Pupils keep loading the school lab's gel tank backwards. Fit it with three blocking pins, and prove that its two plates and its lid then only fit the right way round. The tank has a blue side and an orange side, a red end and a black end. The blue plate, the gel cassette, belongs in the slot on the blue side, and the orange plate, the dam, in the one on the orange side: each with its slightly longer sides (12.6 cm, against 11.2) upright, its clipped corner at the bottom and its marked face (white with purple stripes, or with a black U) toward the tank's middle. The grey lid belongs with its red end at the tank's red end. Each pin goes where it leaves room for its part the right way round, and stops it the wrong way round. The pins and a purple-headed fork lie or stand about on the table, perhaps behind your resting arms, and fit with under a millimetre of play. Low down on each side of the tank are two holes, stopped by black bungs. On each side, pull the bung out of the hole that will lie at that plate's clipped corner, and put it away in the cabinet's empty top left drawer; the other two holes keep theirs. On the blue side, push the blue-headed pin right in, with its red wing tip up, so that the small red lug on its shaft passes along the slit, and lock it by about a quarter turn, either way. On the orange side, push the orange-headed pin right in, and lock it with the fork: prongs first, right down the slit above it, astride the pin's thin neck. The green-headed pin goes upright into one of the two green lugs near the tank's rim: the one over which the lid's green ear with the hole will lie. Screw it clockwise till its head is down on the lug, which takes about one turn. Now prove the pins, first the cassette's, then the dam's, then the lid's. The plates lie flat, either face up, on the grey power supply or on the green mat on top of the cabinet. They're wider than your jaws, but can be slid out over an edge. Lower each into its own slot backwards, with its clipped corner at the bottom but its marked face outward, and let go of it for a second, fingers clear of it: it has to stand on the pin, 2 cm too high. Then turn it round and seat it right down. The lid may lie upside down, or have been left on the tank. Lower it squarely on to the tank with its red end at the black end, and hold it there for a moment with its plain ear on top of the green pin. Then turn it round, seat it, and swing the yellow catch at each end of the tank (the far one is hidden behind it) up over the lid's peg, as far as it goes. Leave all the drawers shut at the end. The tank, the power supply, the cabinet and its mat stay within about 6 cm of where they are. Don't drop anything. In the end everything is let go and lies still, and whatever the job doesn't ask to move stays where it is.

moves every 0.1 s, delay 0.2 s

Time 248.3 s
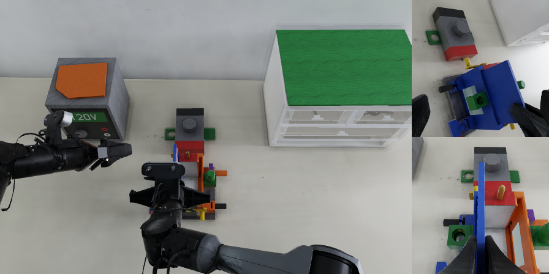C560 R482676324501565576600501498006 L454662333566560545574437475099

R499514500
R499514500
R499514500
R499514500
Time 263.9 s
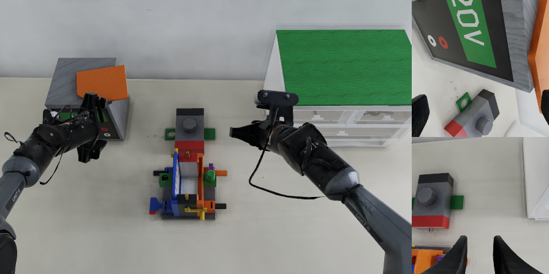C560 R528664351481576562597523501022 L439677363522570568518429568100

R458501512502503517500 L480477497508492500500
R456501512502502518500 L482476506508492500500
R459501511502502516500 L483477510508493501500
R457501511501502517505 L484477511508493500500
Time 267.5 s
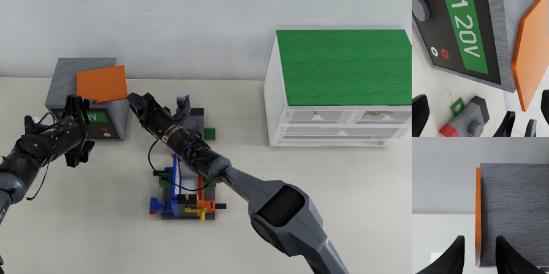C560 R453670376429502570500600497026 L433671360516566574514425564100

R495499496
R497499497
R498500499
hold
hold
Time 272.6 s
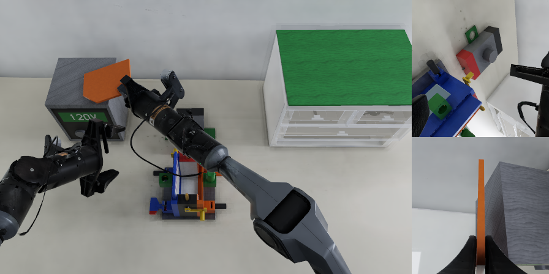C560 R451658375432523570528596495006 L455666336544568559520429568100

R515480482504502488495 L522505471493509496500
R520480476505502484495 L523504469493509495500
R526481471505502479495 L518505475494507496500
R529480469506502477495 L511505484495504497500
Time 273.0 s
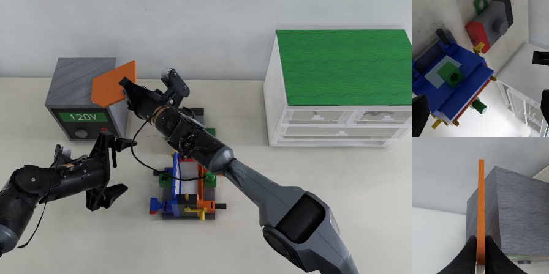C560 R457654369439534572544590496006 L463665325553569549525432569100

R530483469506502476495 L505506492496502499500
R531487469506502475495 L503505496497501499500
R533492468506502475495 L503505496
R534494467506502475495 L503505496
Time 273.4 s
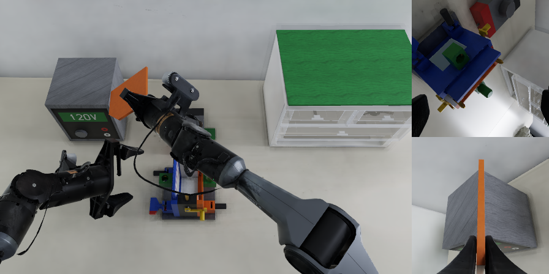C560 R466650358451545575566575497006 L465665322556569546526433569100

R524494478505501483495 L502505497
R523494479505501484495 L501504497
R526495475506501482495 L501503498
R523496480505501484495 L500502500
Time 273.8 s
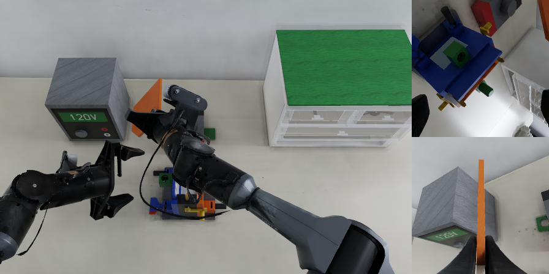C560 R474649349463552577581559498006 L466666321556569545526434570100

R524496477505502483495 L500502500
R527496474505502481495
R524497479504501484495
R525498478504501483495
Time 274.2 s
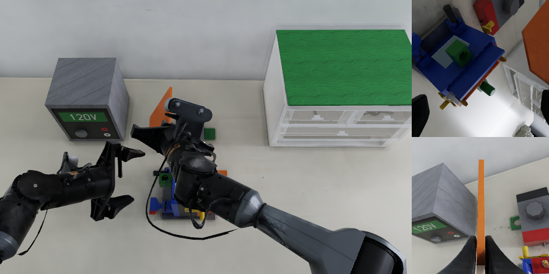C560 R482649341475555579590543499006 L466666321557570544526434571100

R527500474505501481495
R526500479504502484495
R526504477504502483495
R525506478503502483495
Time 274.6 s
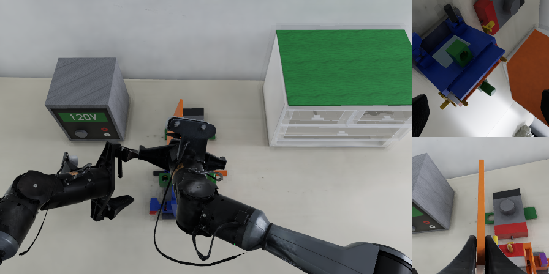C560 R488650332486557581597526499006 L466666321557570544526434571100

R524507480503502483495
R519509482502501486495
R514509487501500489495
R511508490501500491495
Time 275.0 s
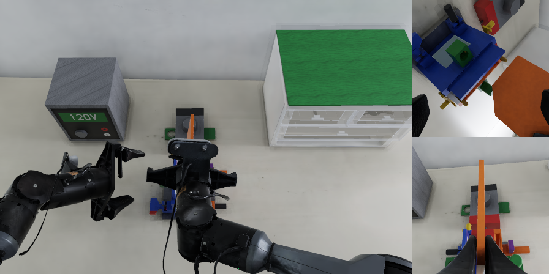C560 R493653326494557582599512498006 L466666321557570544526434571100

R509506492501501493495
R508505493501501494495
R507503496501501495495
R506504498501501496495
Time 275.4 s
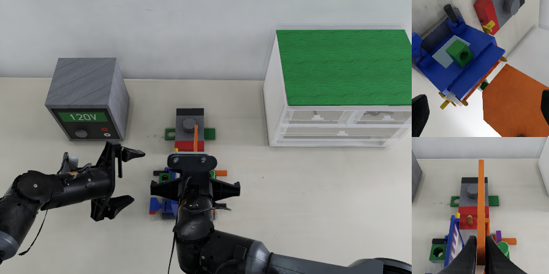C560 R496657322499558582600504499006 L466666321557570544526434571100

R505505499501501497495
R505507500501501497495
R504508500501501497495
R503506500501500497495
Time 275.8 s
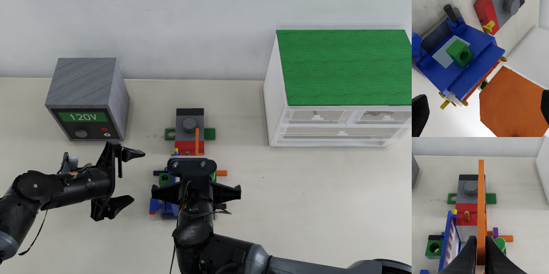C560 R496658321500558581600502498006 L466666321557570544526434570100

R503503500
R502501500
hold
hold
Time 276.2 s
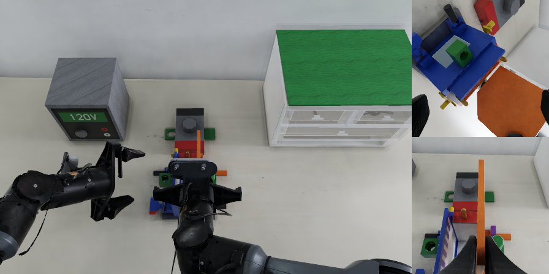C560 R497659321501558581600501498006 L466666321557570544526434570100

R500502501502501498495
R499504501502503499495
R499506501502504499495
R500506501502504499495
R501501501501503499495
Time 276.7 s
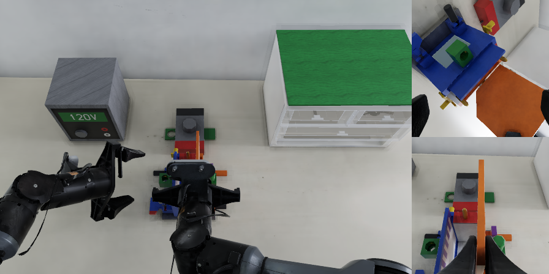C560 R496661321502557582600500497006 L466666321557570544526434570100

R501498501
R501497501
R502497501
R502500501
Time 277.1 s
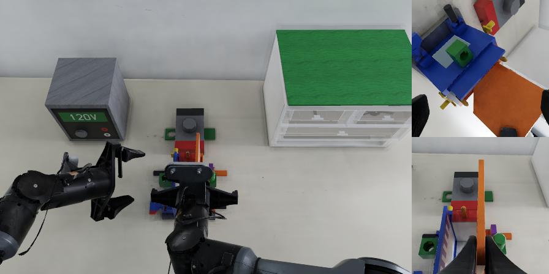C560 R496662321504557582600500495006 L466666321557570544526434570100

R502502501
R501504500
R501505500
R503506502
R504507504
R504508505501499500495
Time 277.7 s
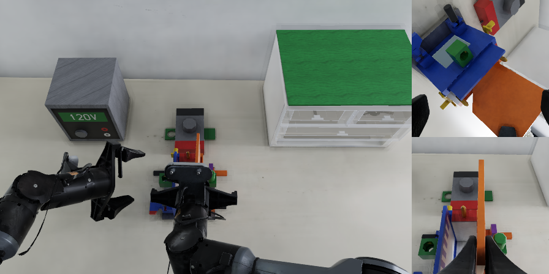C560 R496663321505556582600500494006 L466666321557570544526434570100

R502508505
R503509506
R503507506500499500495
R502508504
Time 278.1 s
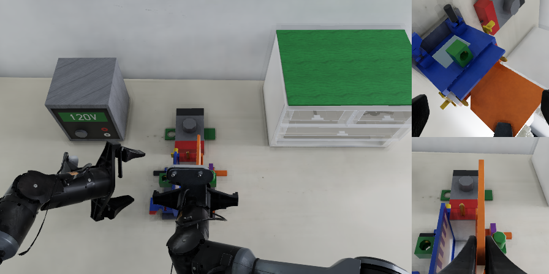C560 R496665322504556583600500496006 L466666321557570544526434570100

R502509504
R502509503
R502509503
R502510503
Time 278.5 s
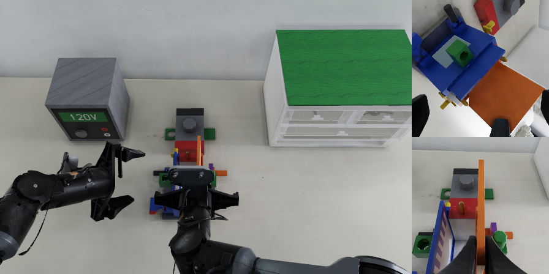C560 R497668322503556583600500497006 L466666321557570544526434570100

R502509503
R502509504
R500500500
hold
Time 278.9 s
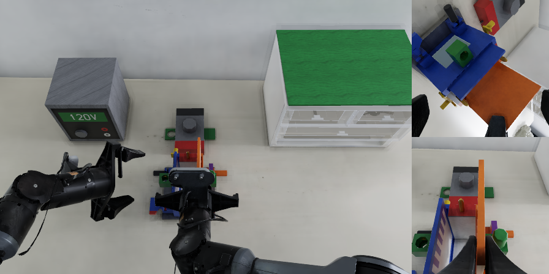C560 R497669322503556583600500497006 L466666321557570544526434570100

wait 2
R501500502499500501495
R502499502
R501499502
R501499502
R501502502
R501505501
R501507501
R501509501
R501512501
R501514501
R501516501
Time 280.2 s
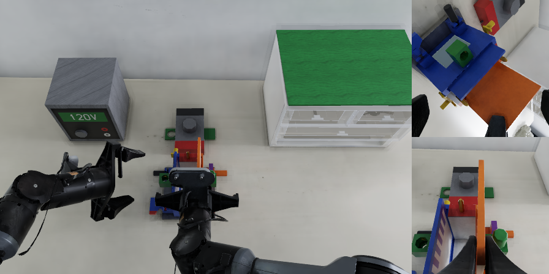C560 R497669322503555583600500497006 L466666321557570544526434571100

R500500500500500500495
hold
hold
R499502500
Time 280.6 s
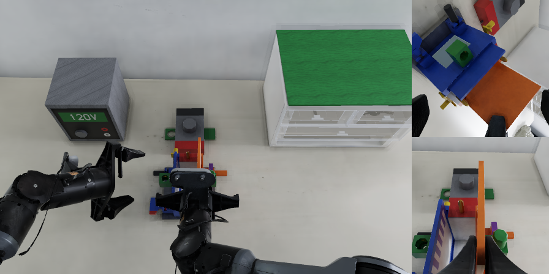C560 R497669322503555584600500497006 L466666321557570544526434571100

R499501500
R499500500498499501495
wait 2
R499503499
R499506499
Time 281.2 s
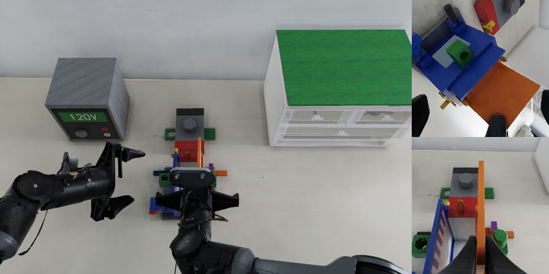C560 R497669322503555583600500497006 L466666321557570544526434571100

R499507499
R499510499
R500513499
R500514499
R500500500500500500495
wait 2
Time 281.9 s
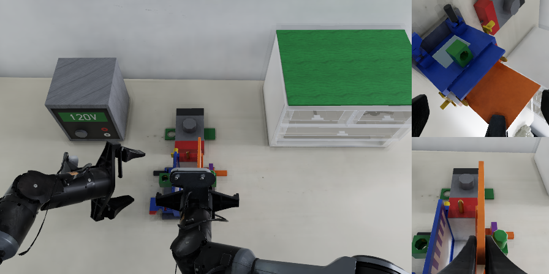C560 R497669322502555584600501497006 L466666321557570544526434571100

R499502500
R498500502
R498499504500498501495
R498499504
R499499503
R500499504
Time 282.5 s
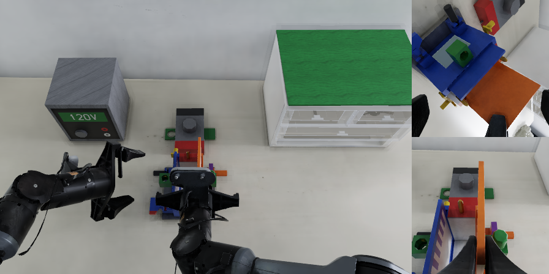C560 R497669323503555583600500497006 L466666321557570544526434571100

R500499504
R500502503
R500505503
R500507503
R499509503
R500500500500500500495
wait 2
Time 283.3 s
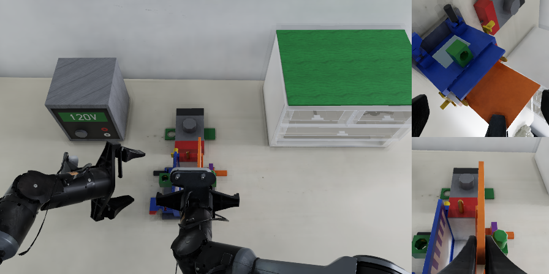C560 R497669323502555583600501497006 L466666321557570544526434571100

hold
R499497500
R499492500
R499488500
R500484500
R500481499
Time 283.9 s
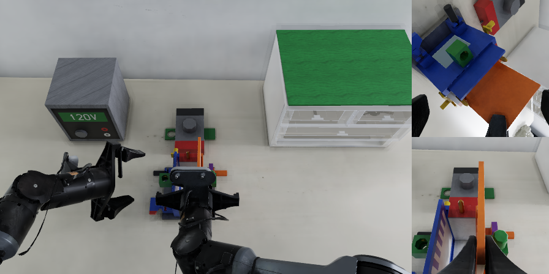C560 R497669323502556583600501497006 L466666321557570544526434571100

R501478500
R501475500
R502474500
R501479500
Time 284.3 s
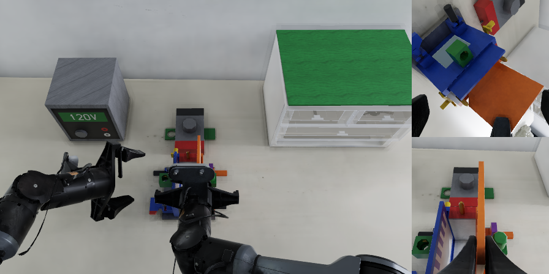C560 R497667323503557582600500497006 L466666321557570544526434571100

R502484500
R502488500
R501489500
R501489500
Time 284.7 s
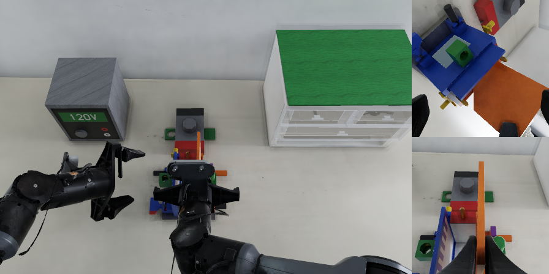C560 R497663323503557582600500497006 L466666321557570544526434571100

R501489499
R502490500
R502494500
R502498500
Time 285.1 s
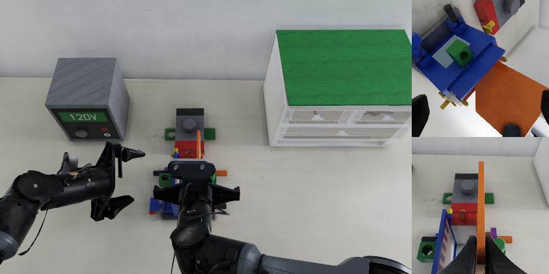C560 R497662323502556583600501497006 L466666321557570544526434571100

hold
R502501500
hold
hold
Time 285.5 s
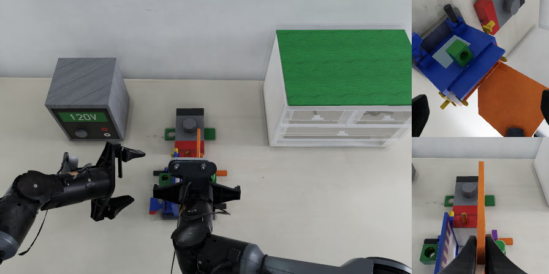C560 R497660323501556583600502497006 L466666321557570544526434571100

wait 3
R499503498
R498504496500502499495
R498505495
R498506495
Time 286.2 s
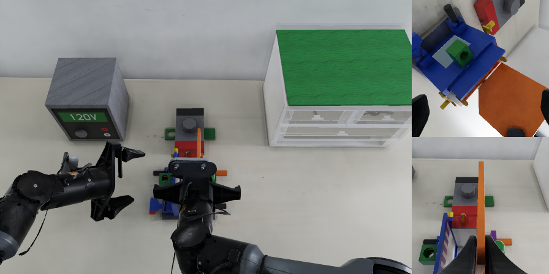C560 R497660322502555583600501497006 L466666321557570544526434571100

R498504497
R498503499
R499503500
R499503500
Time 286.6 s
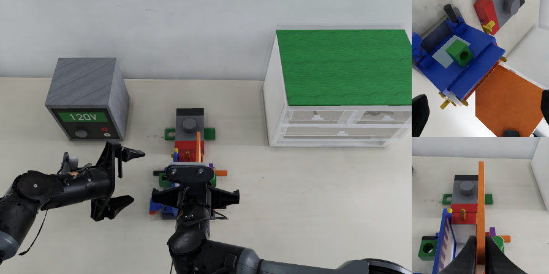C560 R496661321503555583600500496006 L466666321557570544526434571100

R499505501
R499507501
R499507501
R499508500
R500509502
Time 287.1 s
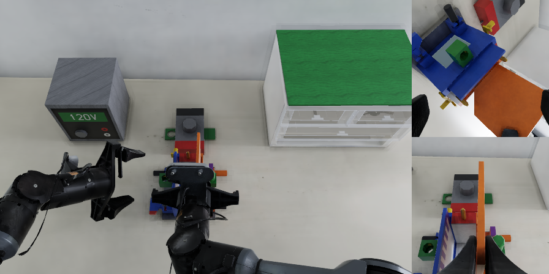C560 R496662321504555583600500496006 L466666321557570544526434571100

R501510503
R501511505
R500512505
R501513505500499501495
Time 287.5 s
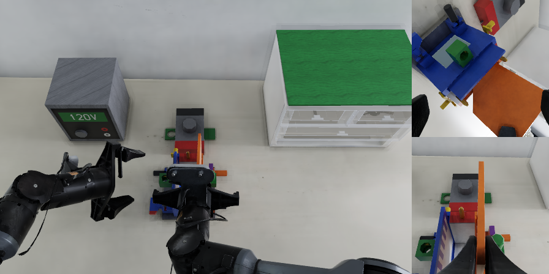C560 R497663321504555584600500496006 L466666321557570544526434571100

R501511505
R501511504
R500512503
R500512502499499501495
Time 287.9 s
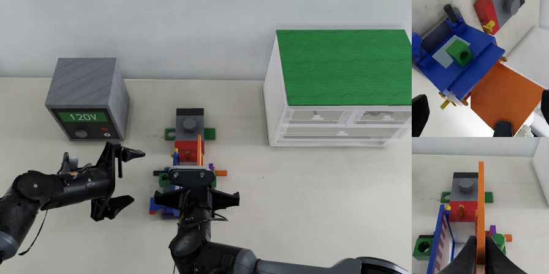C560 R497666322503554584600500496006 L466666321557570544526434571100

R500512502
R500512502
R500511502
R501512502
